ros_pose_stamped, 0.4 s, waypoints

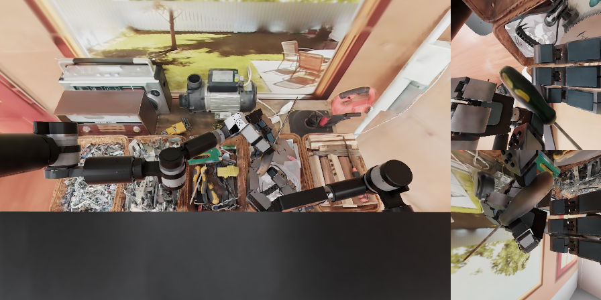R 282 -121 261, 96 26 -4, 19 -76 -62, 51, tips -112 -61 134, -114 -118 133, -90 -138 134, -67 -158 127. L 333 -146 285, -79 -54 -28, 51 -35 -78, 10, tips -114 71 126, -103 105 124, -63 101 116, -41 120 109. Base. Head 0 63. Camera 42 0 864, 45 -1 -89, 0 -100 1
right_pose: {position: {x: 0.2824, y: -0.1209, z: 0.2609}, orientation: {x: -0.705, y: 0.143, z: -0.620, w: 0.314}}
right_gripper: {position: 0.0506}
right_thumb: {thumb_x: -0.1118, thumb_y: -0.0610, thumb_z: 0.1338}
right_index: {index_x: -0.1145, index_y: -0.1184, index_z: 0.1329}
right_middle: {middle_x: -0.0900, middle_y: -0.1376, middle_z: 0.1338}
right_ring: {ring_x: -0.0673, ring_y: -0.1577, ring_z: 0.1270}
left_pose: {position: {x: 0.3326, y: -0.1464, z: 0.2847}, orientation: {x: -0.573, y: -0.559, z: 0.590, w: 0.107}}
left_gripper: {position: 0.0098}
left_thumb: {thumb_x: -0.1137, thumb_y: 0.0710, thumb_z: 0.1263}
left_index: {index_x: -0.1031, index_y: 0.1049, index_z: 0.1237}
left_middle: {middle_x: -0.0627, middle_y: 0.1010, middle_z: 0.1158}
left_ring: {ring_x: -0.0412, ring_y: 0.1199, ring_z: 0.1093}
base: {forward: 0.0000, left: 0.0000, turn_left: 0.000}
head: {pan: 0.000, tilt: 1.100}

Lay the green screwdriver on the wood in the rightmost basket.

right_pose: {position: {x: 0.2943, y: -0.1176, z: 0.2588}, orientation: {x: -0.707, y: 0.139, z: -0.619, w: 0.313}}
right_gripper: {position: 0.0495}
right_thumb: {thumb_x: -0.1117, thumb_y: -0.0612, thumb_z: 0.1337}
right_index: {index_x: -0.1142, index_y: -0.1181, index_z: 0.1328}
right_middle: {middle_x: -0.0899, middle_y: -0.1375, middle_z: 0.1338}
right_ring: {ring_x: -0.0668, ring_y: -0.1570, ring_z: 0.1269}
left_pose: {position: {x: 0.3325, y: -0.1464, z: 0.2846}, orientation: {x: -0.573, y: -0.559, z: 0.590, w: 0.107}}
left_gripper: {position: 0.0084}
left_thumb: {thumb_x: -0.1135, thumb_y: 0.0707, thumb_z: 0.1265}
left_index: {index_x: -0.1030, index_y: 0.1048, index_z: 0.1240}
left_middle: {middle_x: -0.0630, middle_y: 0.1014, middle_z: 0.1160}
left_ring: {ring_x: -0.0416, ring_y: 0.1206, ring_z: 0.1096}
base: {forward: 0.0000, left: 0.0000, turn_left: 0.001}
